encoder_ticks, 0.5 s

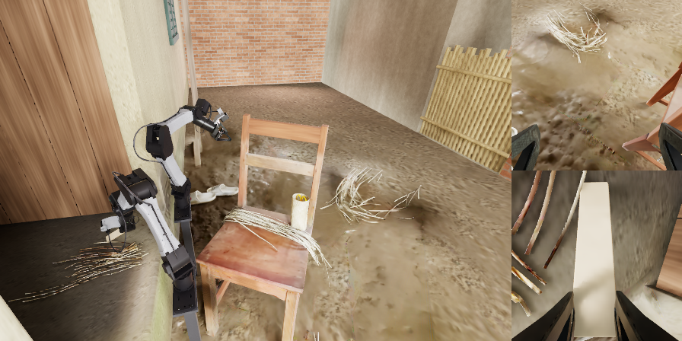R joints 122 130 76 -3 2 -74, -272 204 -35, -27 49 -83, -20 82 54, 34. L joints 52 69 74 -53 40 35, 269 404 305, 82 1 -57, 2 -100 1, 98. Camera 93 -905 847, 21 84 -50, 97 -24 0
3441,3525,2914,2019,2072,1202,34,2645,2833,2892,1443,2508,2444,98

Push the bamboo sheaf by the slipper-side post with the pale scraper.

3473,3481,2866,1961,2035,1228,0,2645,2833,2892,1443,2508,2444,98
